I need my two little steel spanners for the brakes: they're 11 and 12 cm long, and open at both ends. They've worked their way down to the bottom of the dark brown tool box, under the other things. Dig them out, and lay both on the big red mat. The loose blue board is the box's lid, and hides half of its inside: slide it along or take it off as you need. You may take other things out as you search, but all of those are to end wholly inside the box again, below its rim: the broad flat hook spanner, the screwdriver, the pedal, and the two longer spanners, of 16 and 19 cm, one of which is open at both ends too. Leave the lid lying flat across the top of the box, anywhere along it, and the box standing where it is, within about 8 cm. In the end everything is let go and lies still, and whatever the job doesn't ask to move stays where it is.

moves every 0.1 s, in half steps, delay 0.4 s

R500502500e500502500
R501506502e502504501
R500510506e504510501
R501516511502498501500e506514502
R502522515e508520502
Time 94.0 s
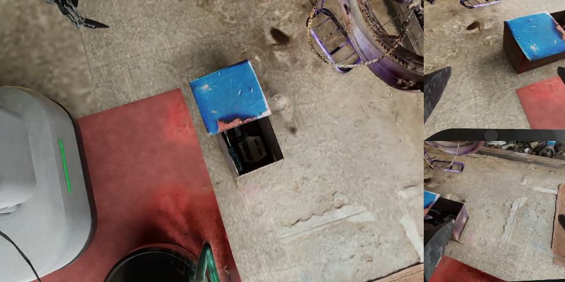C579 R514641196565556551563498423102e376608138 L432682373583555500501499400101e289639330

R502526520504498501500e510524503
R505530525504498501500e513528504
R506534529504496501500e515532505
R505536537504494501500e519534506
R505536544504494501500e523538507
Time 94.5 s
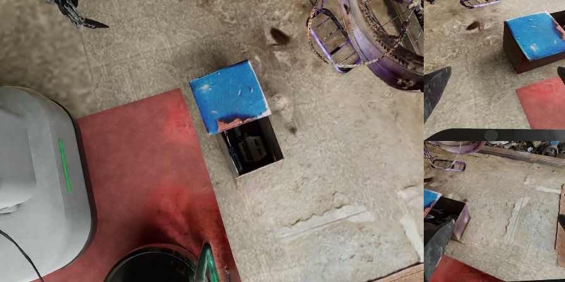C579 R514646199564556553564499423102e378612138 L432682373583555500501499400101e289639330

R507538552504492501500e527540508
R507538561504490501500e531540509
R507538567502488501500e536540511
R506536575502488499500e540538512
R506536583502486499500e544536513
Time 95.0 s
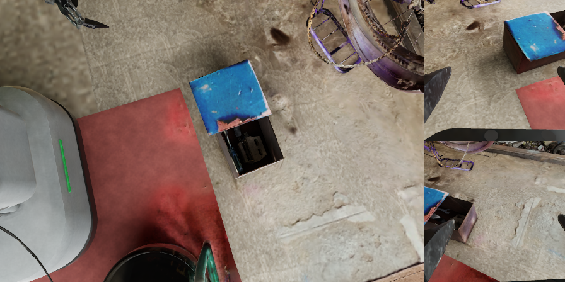C579 R515655209561555558568501427102e383620140 L432682373583555500501499400101e289639330

R504534589501484498500e548536515
R503530593499482498500e554534516
R500526596497482497500e557530518
R499524600495480494500e559524518
R496522603494478494500e564520517
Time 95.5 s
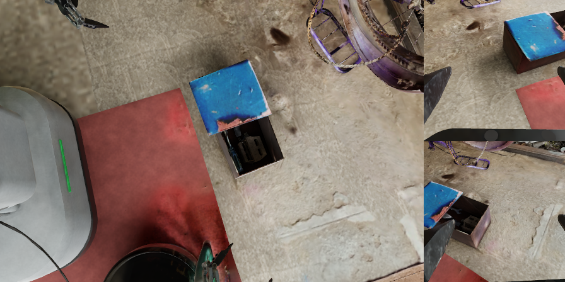C579 R517664228554554565576501435102e393629143 L432682373583555500501499400101e289639330

R492520602494478494500e566514518
R491518598492478491500e567510521
R488518593488476490500e567504521
R488516588486476490500e569498519
R487516582486476490500e569490519
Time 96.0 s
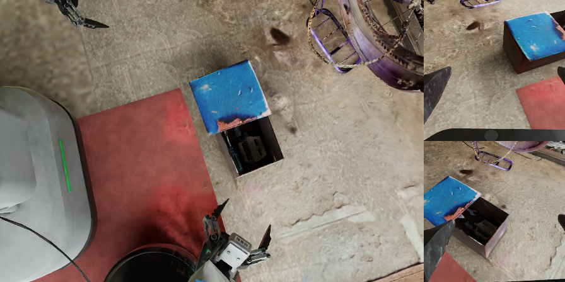C579 R516670252545555570586494450102e408634147 L432682373583555500501499400101e289639330

R486518573485476487500e566486518
R487518563483478486500e564480517
R489518555481478486500e562476517
R490518547480480483500e559470518
R493518538480480483500e554466515
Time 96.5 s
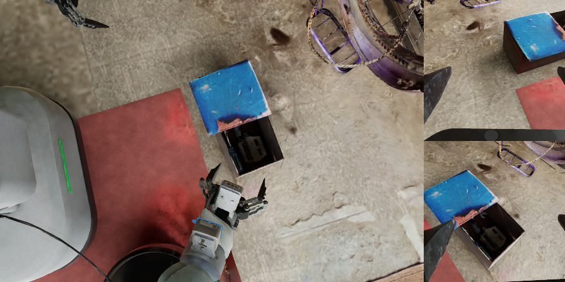C579 R512675272536560572593480470102e424633151 L432682373583555500501499400101e289639330

R494520527479480485500e550462513
R497518518479482485500e546460514
R501520509479484485500e540460512
R505518504480486483500e536458511
R509516497480488483500e533458510
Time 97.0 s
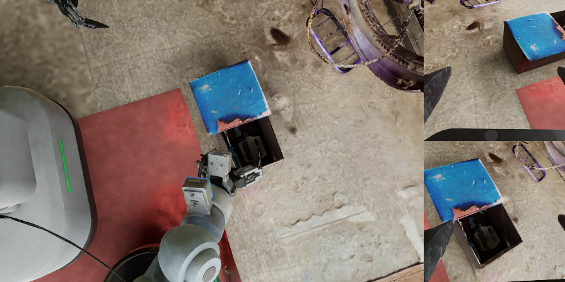C579 R510679283532567567593464492102e438626155 L432682373583555500501499400101e289639330

R509514490481488486500e529458509
R510512486483490486500e525460508
R514512483483492488500e521462506
R515512479483492488500e517464505
R515508479486494490500e513468504
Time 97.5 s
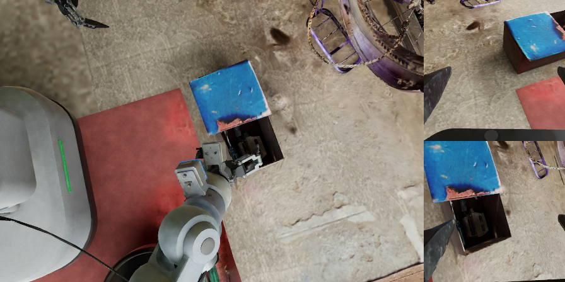C579 R511684283534574558587452510102e447616158 L432682373583555500501499400101e289639330

R512508481488494492500e510472503
R512506483490496493500e508476502
R511504485492498493500e506480502
R508504488493498496500e504486501
R504502493e502492501
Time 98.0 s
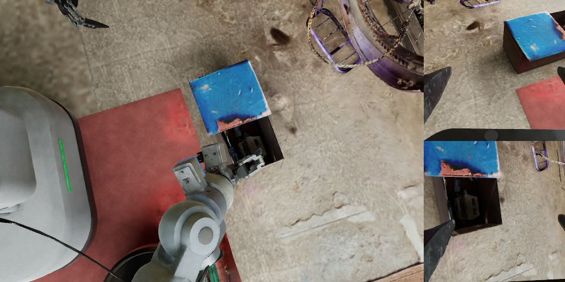C579 R514686278538577551581446522102e451608159 L432682373583555500501499400101e289639330

Re502496501
hold
hold
hold
hold
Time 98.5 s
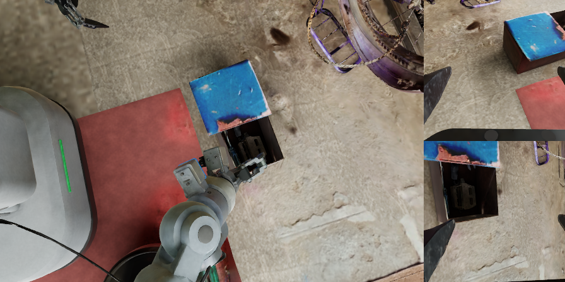C579 R516687276540579548579445525102e452605160 L432682373583555500501499400101e289639330

R509526513498502506500
R516552524496506511500
R520570525493508515500
R521574521493510515500
R523570522493510515500
R523570522495510515490
R525568522495510515490
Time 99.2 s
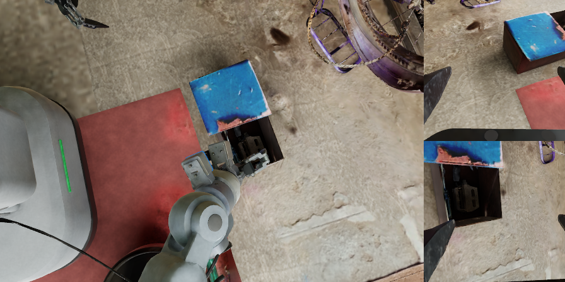C579 R518695280536582545583450524102e457608166 L432682373583555500501499400101e289639330

R523570522493510515492e535514563
R525568522494510513500e534512567
R528568519492508512500
R528566519494508513500
R521570519493510515500
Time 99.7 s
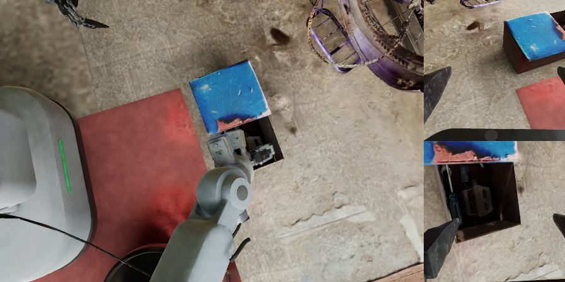C579 R523711287527588539591463519092e466614180 L432682373583555500501499400101e289639330

R520574517493510515500
R520572517493510515500
R516574509495508511493
R515576505498506506493
R508580500498504506494e499528552
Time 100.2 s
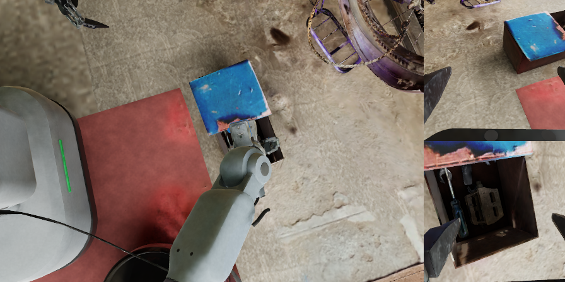C579 R528728294519592533596475514092e472620197 L432682373583555500501499400101e289639330

R505580497e495528549
R506578494
R503574490
R500552492
R500540494
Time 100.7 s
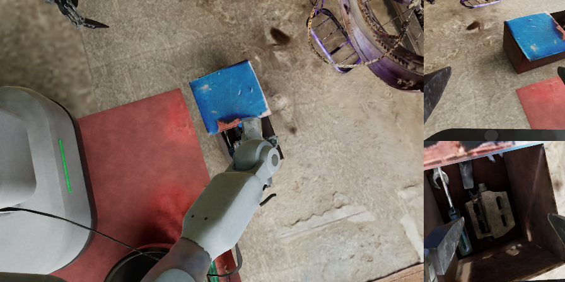C579 R531745298514594531598482511085e472628211 L432682373583555500501499400101e289639330

R502538494
R497538495
R499532496
R501526496
R499522496
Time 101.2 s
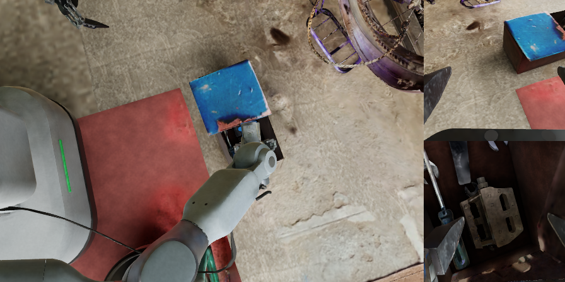C579 R531758297514594531598482511085e470634219 L432682373583555500501499400101e289639330

R498520493
R497518495
R499518498
R499518498
R497512497
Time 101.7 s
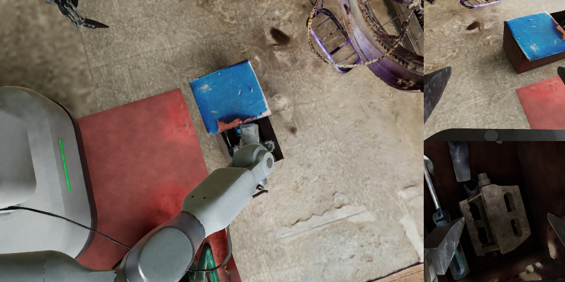C579 R531763297514594531598482511085e468638223 L432682373583555500501499400101e289639330

R497506497
R499504498
R499504498
R497502497
R496502499
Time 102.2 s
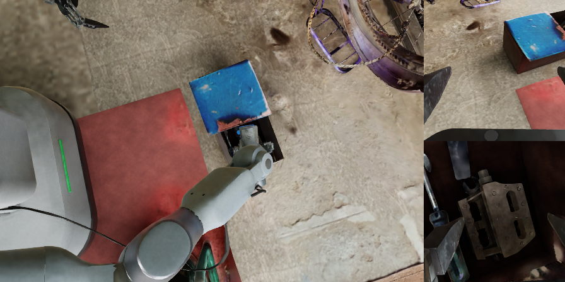C579 R531766297514594531598482511085e467640225 L432682373583555500501499400101e289639330

hold
hold
hold
hold
hold
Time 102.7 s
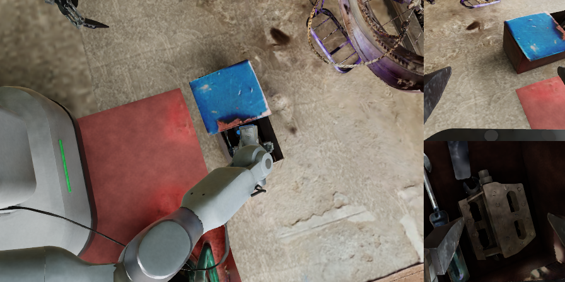C579 R531766297514594530598482511085e467640225 L432682373583555500501499400101e289639330

R501506496498504499516
R504510495498508501516
R502514501500506500512
R501512504
R501512502
R503512505
R501512504
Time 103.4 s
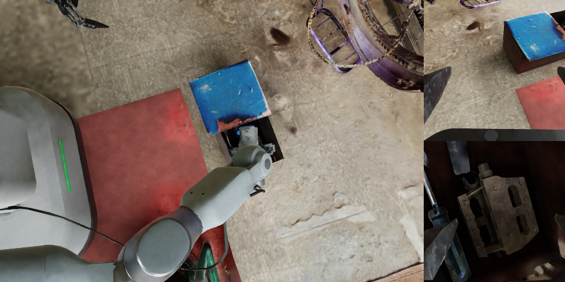C579 R531768295515595529598482508100e466641226 L432682373583555500501499400101e289639330

R499512502
R499512502
R499514502
R499514502
R500514500
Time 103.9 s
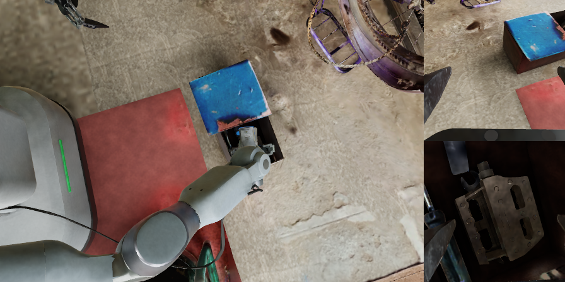C579 R531771296515594529598482508101e464643230 L432682373583555500501499400101e289639330

R502514501
R502510501
R500510500
R502512501
R499510502
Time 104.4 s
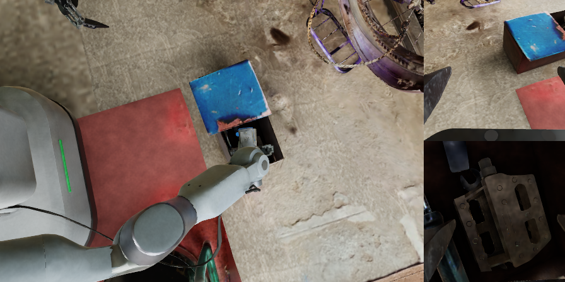C579 R531775296515594529598482508101e462645234 L432682373583555500501499400101e289639330

R500506500
R502506499
R501508502e485510529
R499508504
R502506501
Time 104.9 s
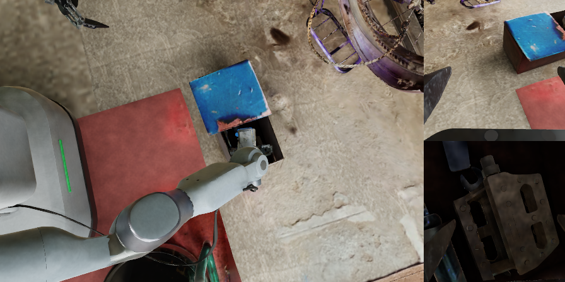C579 R531777295515594529598482507101e460647238 L432682373583555500501499400101e289639330

R500500500
hold
hold
hold
R499498502500500500487
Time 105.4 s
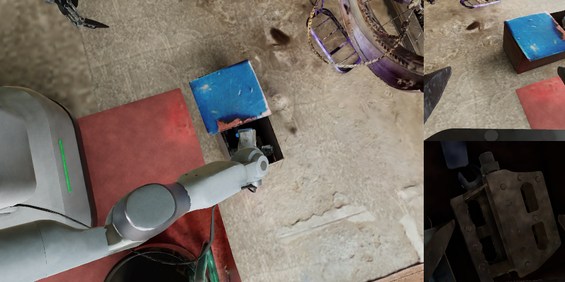C579 R531778296515595529598482508102e458648242 L432682373583555500501499400101e289639330

R499496502500500500487e502498499
R501496502500500500460e502498501
R500500500
R500500500500500500504
R500498500
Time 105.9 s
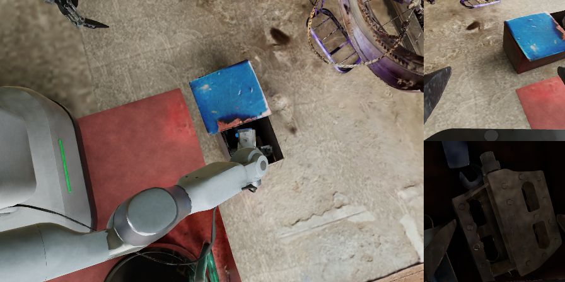C579 R530778296515595529598482508095e459648240 L432682373583555500501499400101e289639330

hold
hold
hold
hold
R502498501500500500460
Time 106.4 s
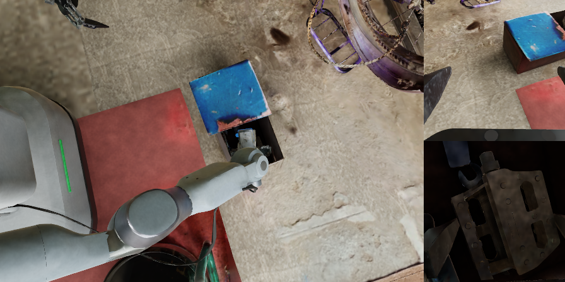C579 R530778295515595529598483508095e459648239 L432682373583555500501499400101e289639330

R501498502500500500460
R499500502500500500460
R499500502500500500460
R499500502500500500460
hold
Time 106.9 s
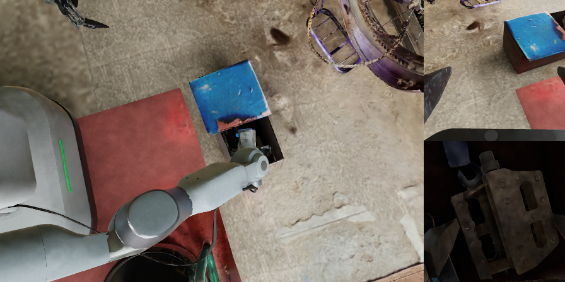C579 R531777295515595528598482508092e459648239 L432682373583555500501499400101e289639330

hold
hold
hold
R501470498
R501440498
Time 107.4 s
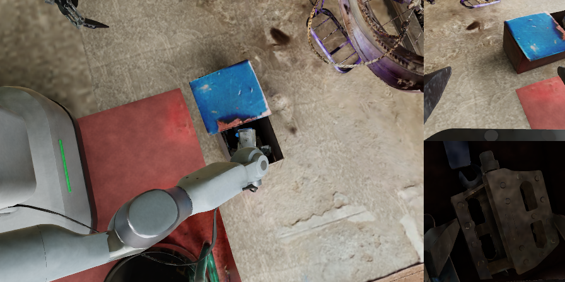C579 R530777295515595528598482508092e461646235 L432682373583555500501499400101e289639330

R501406504
R494392519504496499490
R492388520504496499490
R495390515
R496390511
R497388510
R487400529
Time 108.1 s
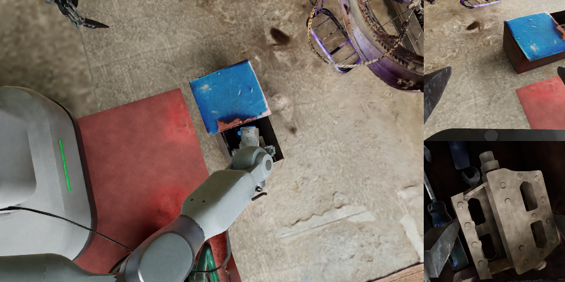C579 R531758293515595527598482507092e469635218 L432682373583555500501499400101e289639330

R478410552
R466448571
R467480574
R464500570e507494544
R462504568e508494549
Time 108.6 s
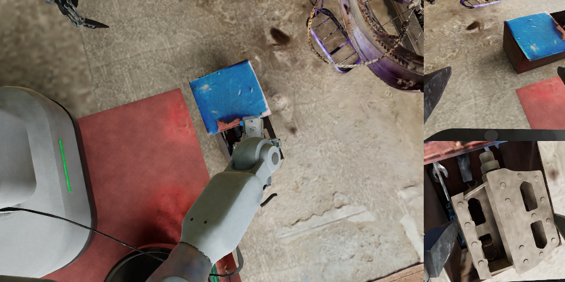C579 R528734297515595527598482507092e473624209 L432682373583555500501499400101e289639330

R470506562
R473506561
R472510556
R478510550
R481510540e502492540
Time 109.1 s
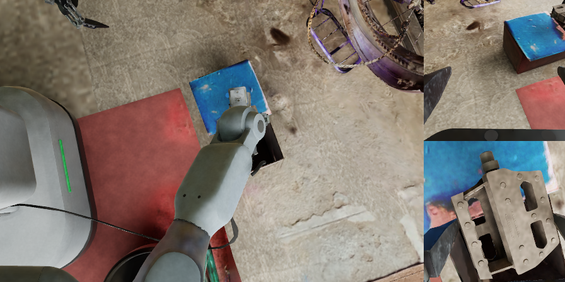C579 R520733314515595528598482508092e475622218 L432682373583555500501499400101e289639330

R486508531e504486535
R500504515
R505510506
R503514503
R499518502e500494513
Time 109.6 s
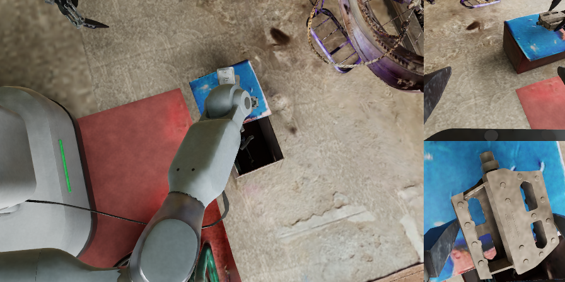C579 R513735326514595528598483508092e474624227 L432682373583555500501499400101e289639330

R499516502e502490515
R504514499
R506512500
R501514502
R499510502
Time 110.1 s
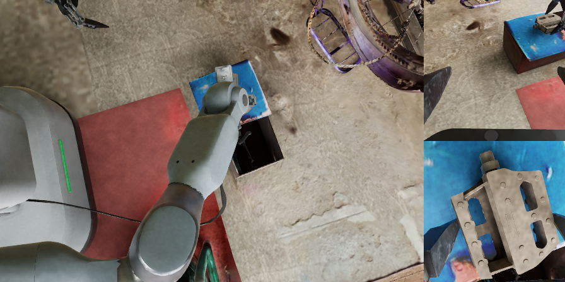C579 R513739327514595528598483508092e474624231 L432682373583555500501499400101e289639330

R499504502500500500514e502490507
R502500501502500501510e505488506
R506498500501498498509
R505498497
hold
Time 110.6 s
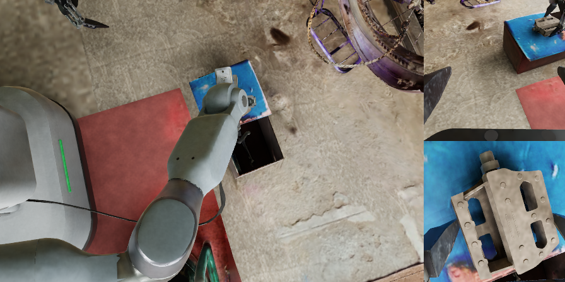C579 R513742327514595528598483507092e474624233 L432682373583555500501499400101e289639330

hold
hold
hold
hold
hold
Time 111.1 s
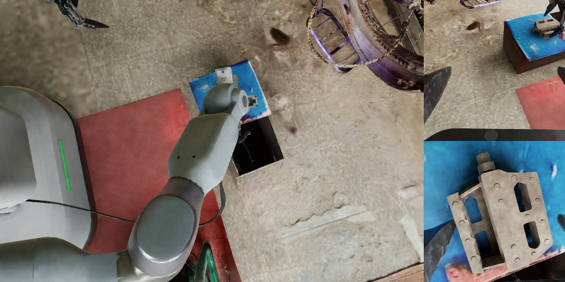C579 R514741327515595529598482508101e475621232 L432682373583555500501499400101e289639330

hold
R499470498
R497440495
R511448472500494500484
R522474450498488501484
R526496435494490500488e511458476
R528502437496490499479e510462480
R529506434496486499482
R532512422494488500487
R523506453496494501500
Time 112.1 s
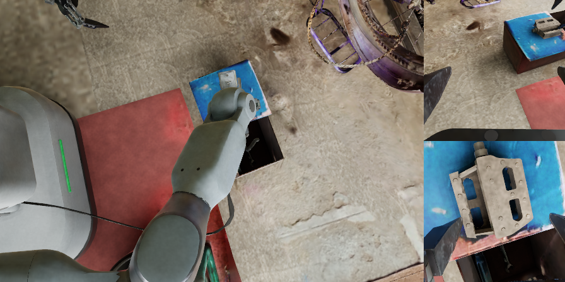C579 R517733318513595528598483513085e477614226 L432682373583555500501499400101e289639330

R524516457496492499481
R523528451496486499481
R527534439494488500486
R518550453496496501486
R513566472498500499490
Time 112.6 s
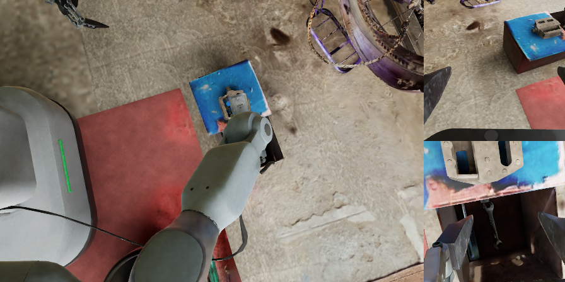C579 R522735306510596527596483524064e478610222 L432682373583555500501499400101e289639330

R505578478498500499492
R502578486498500499490
R503578490498502499491
R499574496499502502494e475568526
R499550496e481552515
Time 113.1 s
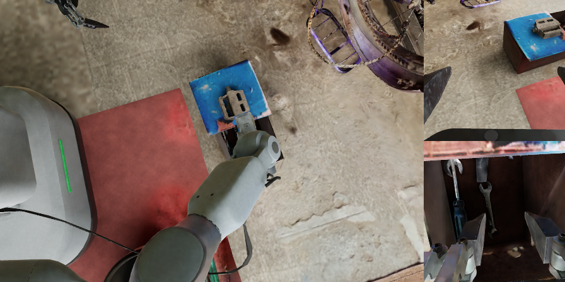C579 R526747297508596526594484529041e477616223 L432682373583555500501499400101e289639330

R501540498500502500491
R501536502501500498491
R498538501500500500493
R501532498
R501524498
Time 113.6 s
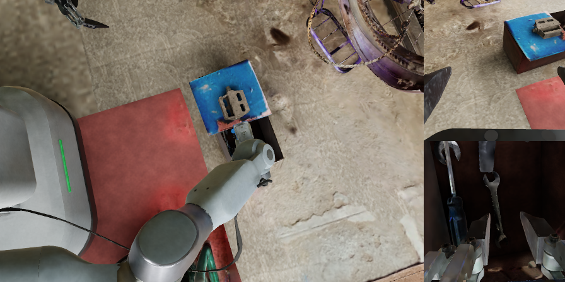C579 R526762295509596525595484529031e472629228 L432682373583555500501499400101e289639330

R499522498
R499520498
R499518498
R499516498
R498516499
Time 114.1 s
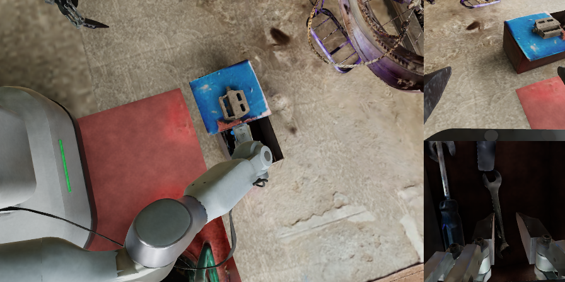C579 R526769296509596526595484528024e469635232 L432682373583555500501499400101e289639330

R498512499
R498508499e492514500
Re495510496
hold
hold
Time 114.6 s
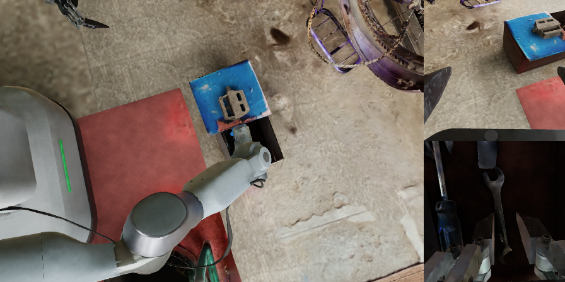C579 R526772296509596526595484528025e467638235 L432682373583555500501499400101e289639330

R501502496
R501502496
hold
hold
hold
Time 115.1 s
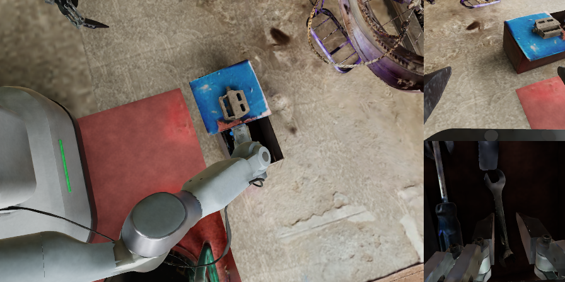C579 R526772296509596525595484529025e466639235 L432682373583555500501499400101e289639330

R497504503
R497510503
R497510503
R499510502
R499510502
R499508502
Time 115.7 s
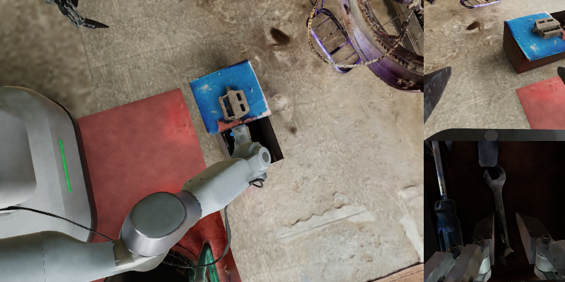C579 R526773296509596525595484529025e466640236 L432682373583555500501499400101e289639330

R500508500
R502506499
R501508498
R500508500
R500508500
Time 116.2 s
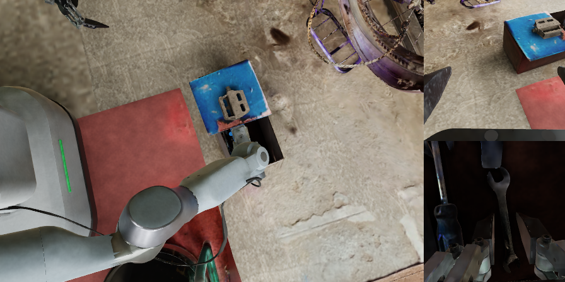C579 R526775296508596525595484529024e463642239 L432682373583555500501499400101e289639330

R500508500
R501508498
R501508498
R500500500
hold
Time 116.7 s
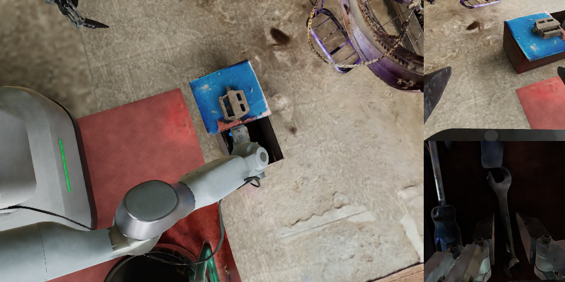C579 R525777296508596525595484529024e461644241 L432682373583555500501499400101e289639330

R498498499
hold
R500502500499498502492
R502504501500500500492e486512519
R502504499500502500484
